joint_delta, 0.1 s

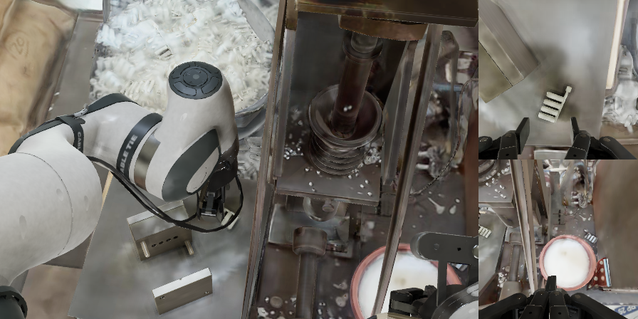R joints 2 -67 -1 -165 -1 127 1, 347 -266 401, 49 1 -87, 0 -100 -1, 1. L joints -2 20 -21 -116 4 135 -113, 554 30 162, 0 -6 -100, 100 -4 0, 52. Camera 67 -63 1213, 48 6 -88, 12 -99 0

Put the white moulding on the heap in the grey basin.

R500500501500500500500499 L499504501497502507500499
